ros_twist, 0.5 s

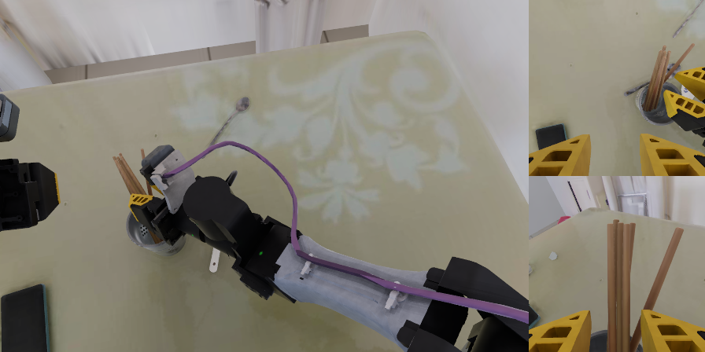R 319 181 171, 54 79 -27, 76 -60 -24, 28. L 277 274 303, 45 -1 -89, 1 -100 2, 28. Camera 97 19 698, 40 -4 -92, -9 -100 0

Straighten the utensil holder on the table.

right_twist: {linear: {x: -0.012, y: -0.021, z: 0.011}, angular: {x: 0.01, y: -0.01, z: 0.00}}
right_gripper: {position: 0.028}
left_twist: {linear: {x: 0.000, y: 0.000, z: 0.000}, angular: {x: 0.00, y: 0.00, z: 0.00}}
left_gripper: {position: 0.028}
